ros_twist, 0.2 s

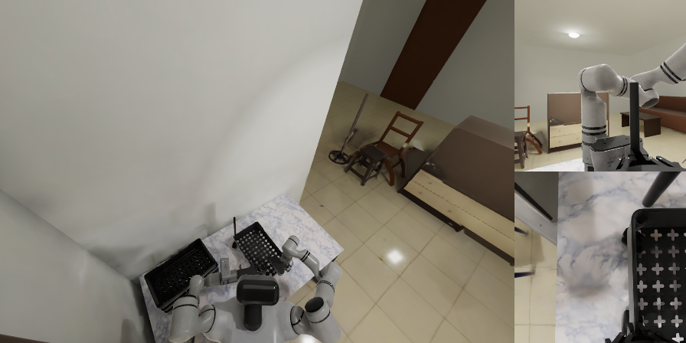R 303 -181 96, 0 0 -100, 80 59 0, 7. L 218 -51 309, 21 -98 0, -98 -21 0, 11. Camera -114 7 1340, 70 -1 -71, 1 -100 3

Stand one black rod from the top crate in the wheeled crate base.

right_twist: {linear: {x: 0.000, y: 0.000, z: 0.000}, angular: {x: 0.00, y: 0.00, z: 0.00}}
right_gripper: {position: 0.000}
left_twist: {linear: {x: 0.003, y: -0.004, z: -0.009}, angular: {x: 0.00, y: 0.00, z: 0.00}}
left_gripper: {position: 0.000}
